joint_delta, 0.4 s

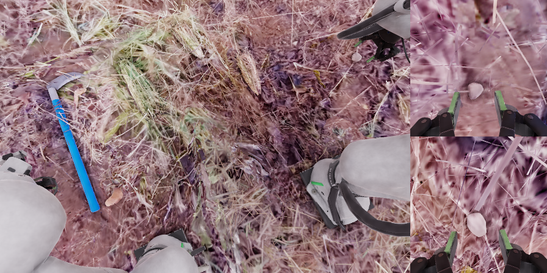R joints -37 10 -5 -142 11 149 32, 353 -615 71, 3 9 -100, -99 -15 -4, 64. L joints 11 19 23 -142 -24 157 59, 369 592 19, 1 -3 -100, -3 -100 3, 53. Camera 143 103 933, 18 -8 -98, -41 -91 0

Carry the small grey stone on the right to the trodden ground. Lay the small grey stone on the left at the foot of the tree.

R498538510504519531474499 L511520486508484511512501
